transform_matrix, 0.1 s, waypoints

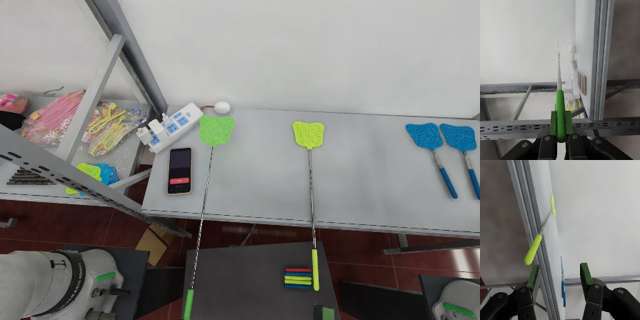R -16 -111 56, 100 -6 -4, 4 -7 100, 55. L -65 192 96, 100 1 1, 1 0 -100, 12. Camera 62 65 659, 43 6 -90, 8 -100 -3
right matrix: 0.061 0.040 0.997 -0.016 0.996 -0.074 -0.058 -0.111 0.071 0.996 -0.045 0.056; gripper: 0.055
left matrix: 0.014 0.009 1.000 -0.065 -1.000 0.003 0.014 0.192 -0.003 -1.000 0.009 0.096; gripper: 0.012

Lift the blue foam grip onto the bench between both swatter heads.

right matrix: 0.023 0.004 1.000 0.006 1.000 -0.003 -0.023 -0.112 0.003 1.000 -0.004 0.011; gripper: 0.054
left matrix: 0.011 0.009 1.000 -0.064 -1.000 0.005 0.011 0.191 -0.005 -1.000 0.009 0.095; gripper: 0.001
